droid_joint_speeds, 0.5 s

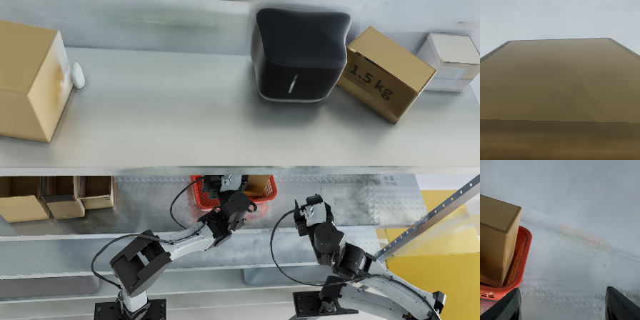R joints 55 36 40 -22 49 -4, 232 -199 606, 97 7 -22, 14 -94 31, 59. L joints -57 93 58 33 -65 -2, 353 45 600, 99 13 -2, 13 -99 -1, 85. Camera -257 200 1647, 51 -17 -84, -9 -98 15

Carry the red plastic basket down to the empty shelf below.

[-0.18, 0.03, 0.11, -0.29, -0.40, -0.33, 0.59, 0.01, 0.23, -0.25, 0.48, 0.01, 0.00, 0.55]
